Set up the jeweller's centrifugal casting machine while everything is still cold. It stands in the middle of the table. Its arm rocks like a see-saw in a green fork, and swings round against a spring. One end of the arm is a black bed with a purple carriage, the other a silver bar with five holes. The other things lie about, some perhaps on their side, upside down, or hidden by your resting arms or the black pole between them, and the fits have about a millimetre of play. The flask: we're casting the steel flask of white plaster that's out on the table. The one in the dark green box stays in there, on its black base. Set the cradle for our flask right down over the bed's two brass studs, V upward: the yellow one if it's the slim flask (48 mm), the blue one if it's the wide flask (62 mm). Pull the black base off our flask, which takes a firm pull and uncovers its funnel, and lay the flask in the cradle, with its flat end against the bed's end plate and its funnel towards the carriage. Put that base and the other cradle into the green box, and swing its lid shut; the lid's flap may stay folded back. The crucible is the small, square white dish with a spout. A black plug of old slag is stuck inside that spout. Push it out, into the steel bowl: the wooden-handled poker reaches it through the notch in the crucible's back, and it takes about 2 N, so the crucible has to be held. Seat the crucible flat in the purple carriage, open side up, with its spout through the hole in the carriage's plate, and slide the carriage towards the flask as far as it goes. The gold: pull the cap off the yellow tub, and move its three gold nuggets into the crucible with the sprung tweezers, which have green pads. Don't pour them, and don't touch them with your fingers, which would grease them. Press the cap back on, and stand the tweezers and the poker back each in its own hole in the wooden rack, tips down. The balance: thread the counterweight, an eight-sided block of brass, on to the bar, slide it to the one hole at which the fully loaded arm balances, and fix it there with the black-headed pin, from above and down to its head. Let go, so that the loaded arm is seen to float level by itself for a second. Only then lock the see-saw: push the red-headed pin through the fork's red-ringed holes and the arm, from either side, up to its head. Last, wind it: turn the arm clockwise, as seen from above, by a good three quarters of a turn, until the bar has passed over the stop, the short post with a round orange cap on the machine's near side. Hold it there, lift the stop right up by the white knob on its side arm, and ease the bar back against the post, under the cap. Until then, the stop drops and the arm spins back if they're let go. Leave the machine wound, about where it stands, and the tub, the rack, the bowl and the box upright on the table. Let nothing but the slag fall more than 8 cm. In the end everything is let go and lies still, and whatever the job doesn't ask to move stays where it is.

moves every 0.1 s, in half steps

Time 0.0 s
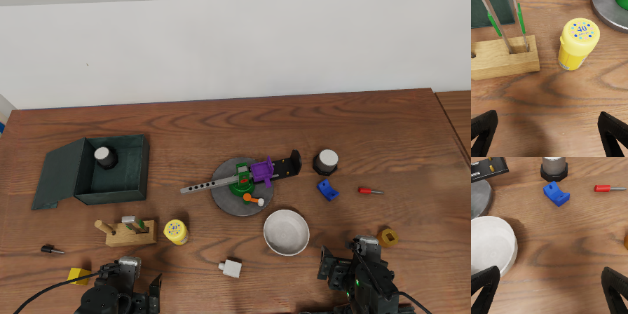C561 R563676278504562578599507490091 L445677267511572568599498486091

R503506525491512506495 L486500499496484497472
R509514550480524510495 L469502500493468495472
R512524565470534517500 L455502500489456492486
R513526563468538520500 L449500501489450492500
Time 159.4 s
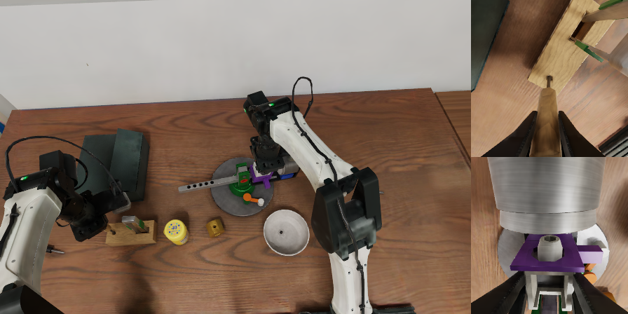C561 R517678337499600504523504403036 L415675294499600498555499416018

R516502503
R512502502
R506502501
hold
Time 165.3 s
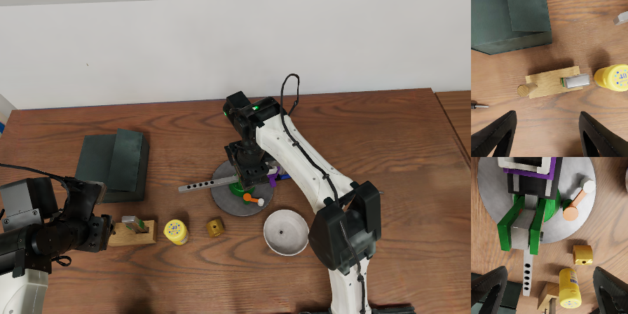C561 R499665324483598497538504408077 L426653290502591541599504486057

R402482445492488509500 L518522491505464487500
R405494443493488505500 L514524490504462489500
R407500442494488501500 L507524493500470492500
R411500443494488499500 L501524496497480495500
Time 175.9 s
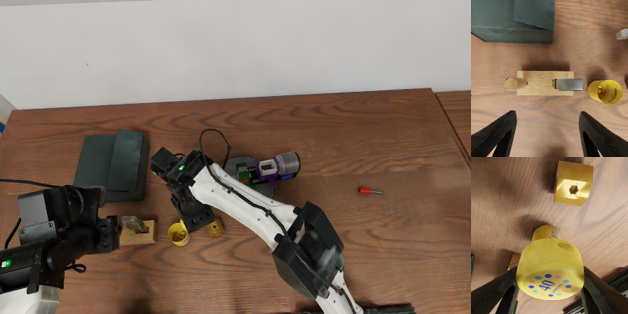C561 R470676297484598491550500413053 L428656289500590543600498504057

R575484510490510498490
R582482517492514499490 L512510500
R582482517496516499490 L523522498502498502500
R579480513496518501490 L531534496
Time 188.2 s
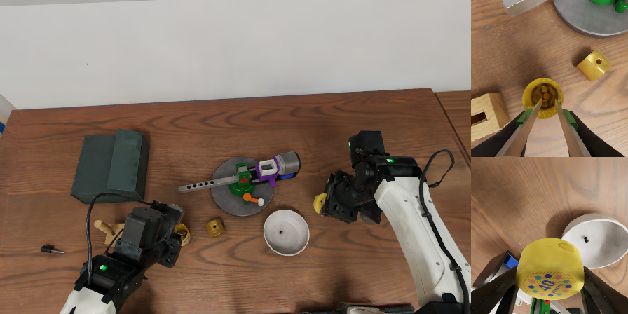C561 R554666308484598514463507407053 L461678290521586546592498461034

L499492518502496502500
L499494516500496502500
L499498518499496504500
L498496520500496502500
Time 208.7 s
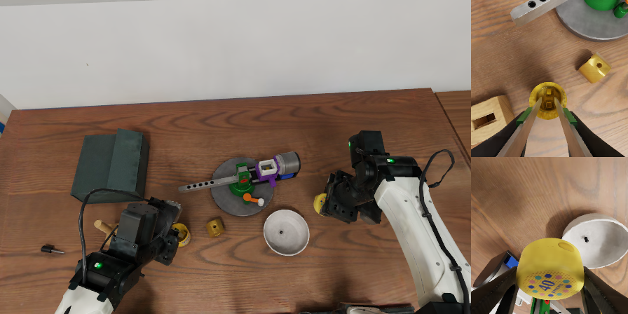C561 R554666308484598514463508407053 L460675291520586547592500460034

L508498522498502502500
L508504522496502501500
L507496520
L507492520
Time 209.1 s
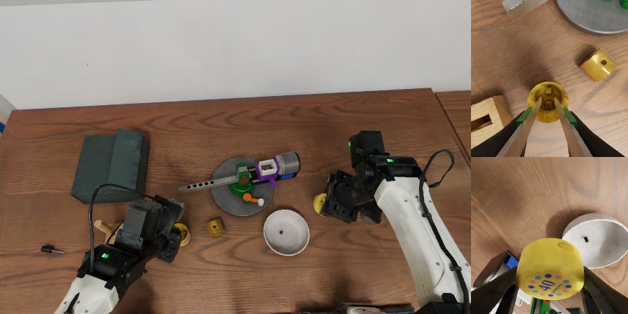C561 R554666308484598514463508407053 L460678292519588543591500459034

L508492522502500498500
L507496520500500500500
L507502516496500501500
L507500518
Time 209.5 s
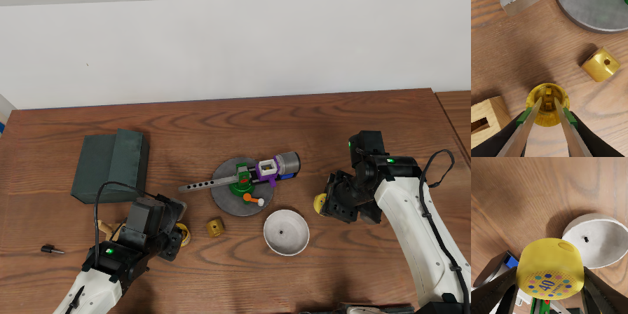C561 R554666308484598514463508407053 L460680293519589541591499459034

L507494520
L507488518
L506486513
L506486513
L506486513
L506486513
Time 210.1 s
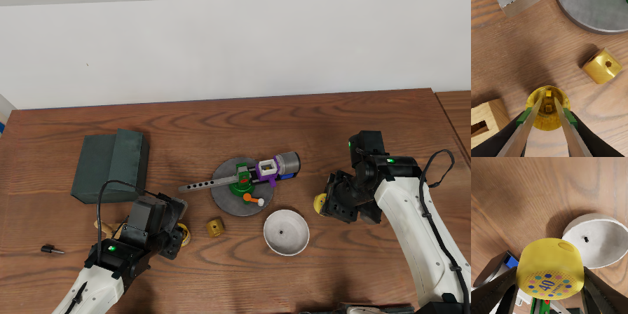C561 R554666308484598514463508407053 L461681294519589541591499459034

L506488513
L504490509
L503496505
hold
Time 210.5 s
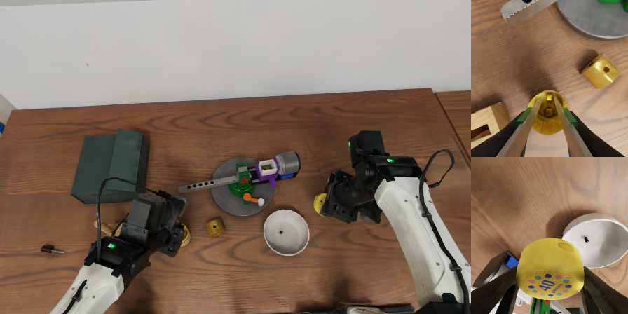C561 R554666308484598514463508407053 L461679295519589542591499459034

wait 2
L500504502498500502500
L500510502
L502514502496500501500
L500516500493500503500
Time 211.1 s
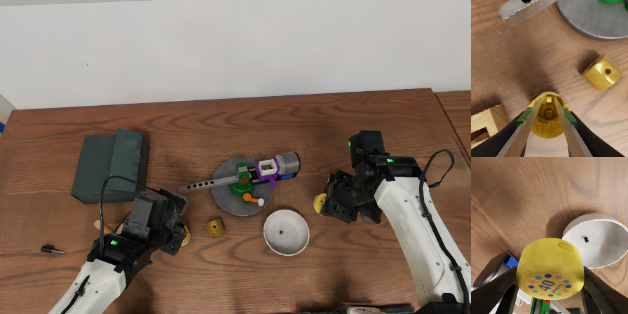C561 R554666308484598514463508407053 L461681296519590540591499459034

L500518500493500503500
L500514502
L500510502498500502500
L500512500
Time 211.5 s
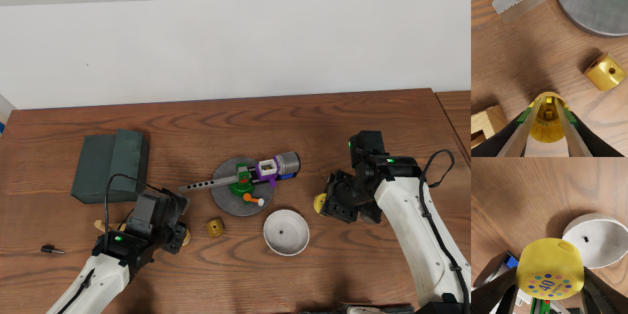C561 R554666308484598514463508407053 L462683296518591538591499459034

L498510498
L499506496
L499506496496500501494
L499506496496500501494
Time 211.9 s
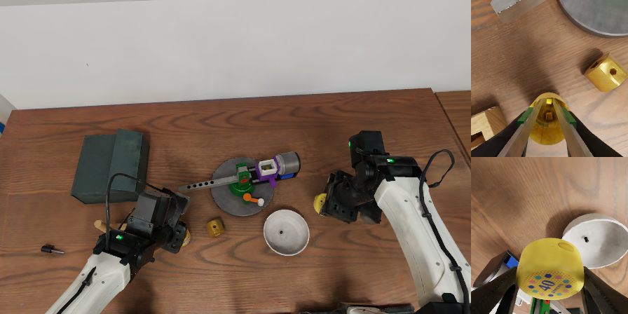C561 R554666308484598514463508407053 L462683297518591538591499459032

L499506496
L497504493
L499504496
L499502496498500500507
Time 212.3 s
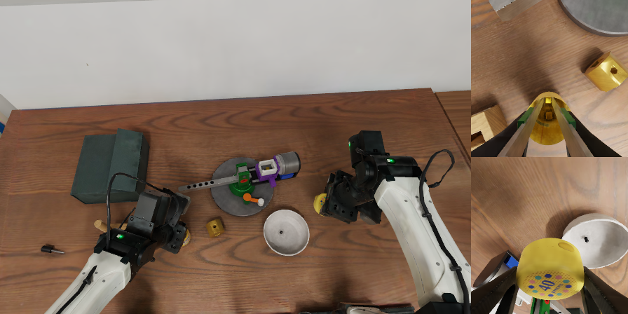C561 R554666308484598514463508407053 L462683296518591537591499459032

L498502498500500500490
hold
L500502498500500500495
L500502498500500500495
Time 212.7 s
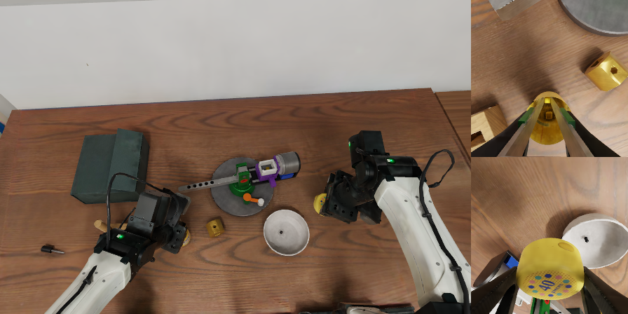C561 R554666308484598514463508407053 L462683296518591537591499459031

L498502498500500500494
L498502498500500500504
hold
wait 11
L501484494504502499500
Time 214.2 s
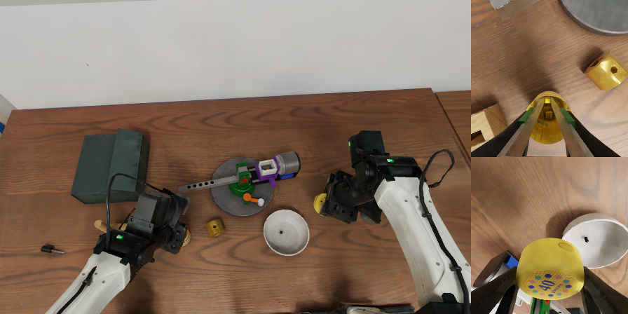C561 R554666308484598514463508407053 L462683296518591537591499459031

L503468493511502498500
L502452490515502495500
L500448488515502495500
L499452484513502496500
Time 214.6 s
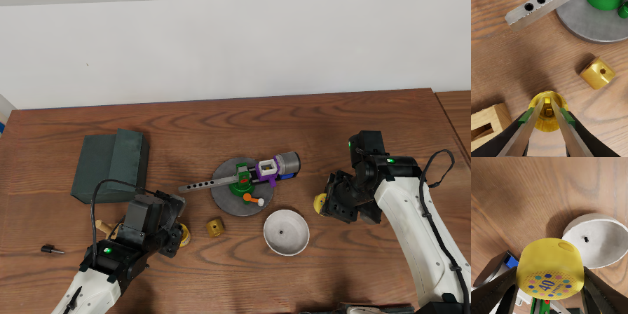C561 R554666308484598514463508407053 L461676294520587545591500459031

L499454484513502496500
L499450484515502495500
L499446484517502495500
L501438486515502495500
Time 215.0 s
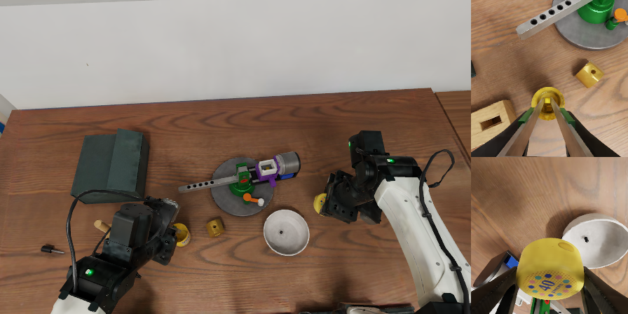C561 R554666308484598514463508407053 L460669291522583552591501459031

L504432489513502496500
L527424528503492494500
L550408568499480494500
L555416586495472493500
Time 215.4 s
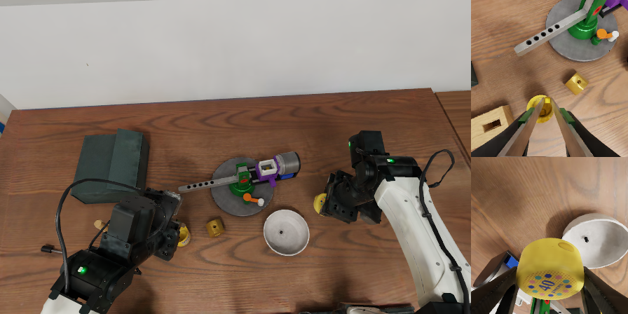C561 R554666308484598514463508407053 L466659295524582551592498460031

L548440580493468497500
L540446571496468497500
L546442572501472496500
L548446572503472496500
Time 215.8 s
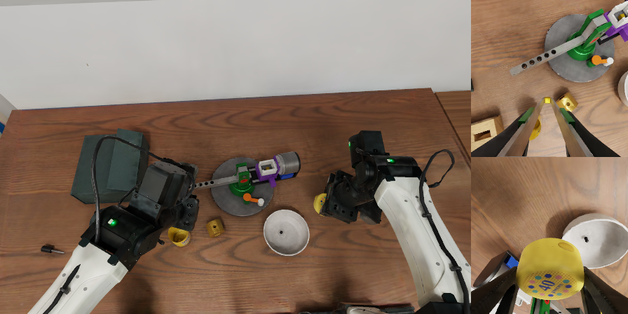C561 R554666308484598514463508407053 L474653305519585549596495472031

L550450570504474499500
L552454569504476499500
L554454569505476497500
L553456567507476497500
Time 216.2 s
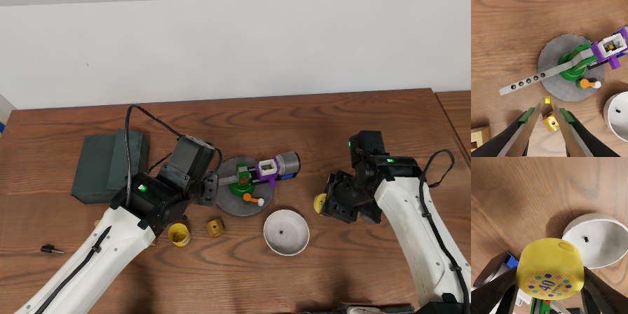C561 R554666308484598514463508407053 L483648315515585550598494481031

L559460564507476495500
L564464563505476493500
L564470559505476493500
L567476553506476489500
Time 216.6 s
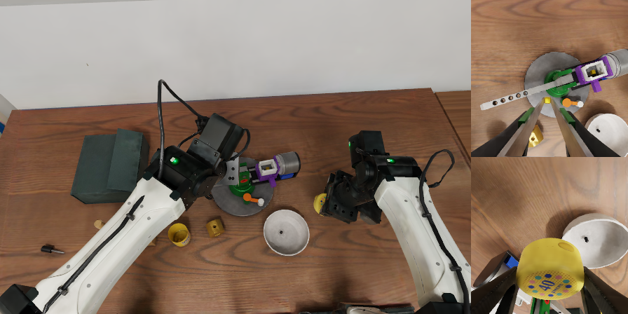C561 R554666308484598514463508407053 L493644324514585551599490489031

L572480548507476487500
L573482544505476485500
L577488543505476485500
L580492541505474483500
